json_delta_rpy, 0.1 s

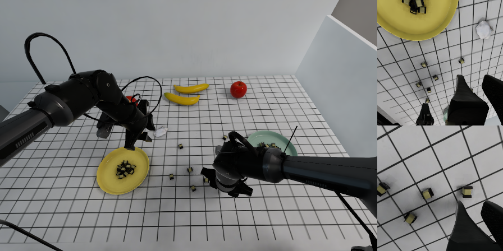R 213 -63 42, 13 -6 -99, -44 -90 -1, 30. L 332 165 167, 20 -22 -95, 95 -18 24, 30. Camera 28 33 583, 63 2 -78, 0 -100 -3

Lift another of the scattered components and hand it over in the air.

{"right": {"position": {"x": -0.2, "y": 0.1, "z": -7.4}}, "left": {"grip": 0.31}}
